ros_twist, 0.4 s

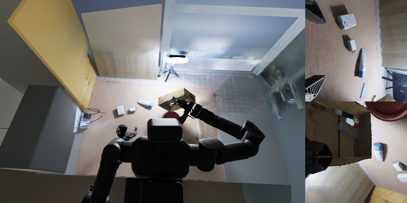R 464 -92 255, 64 54 -54, 1 70 72, 4. L 275 234 101, 81 -9 -57, -12 -99 -1, 108. Camera -142 39 1366, 45 2 -89, 6 -100 1

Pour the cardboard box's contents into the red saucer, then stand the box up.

right_twist: {linear: {x: -0.048, y: 0.001, z: -0.004}, angular: {x: -0.01, y: -0.21, z: 0.00}}
right_gripper: {position: 0.000}
left_twist: {linear: {x: 0.000, y: 0.000, z: 0.000}, angular: {x: 0.00, y: 0.00, z: 0.00}}
left_gripper: {position: 0.108}
